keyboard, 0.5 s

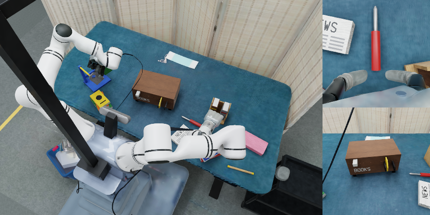R 237 1103 582, -29 94 18, 53 0 85, 28, tips -2 94 122, -15 119 150, -15 87 76, -34 79 72, -51 80 66. L -326 991 803, -7 94 -34, -36 30 88, 8, tips 0 96 115, 21 110 145, 21 87 84, 37 78 73, 54 80 67. Camera 1155, 1 85 53, 100 -1 0

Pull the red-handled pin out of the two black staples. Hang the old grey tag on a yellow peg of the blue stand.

R> z7 L> a6 f15 w1 q2 j1 x8
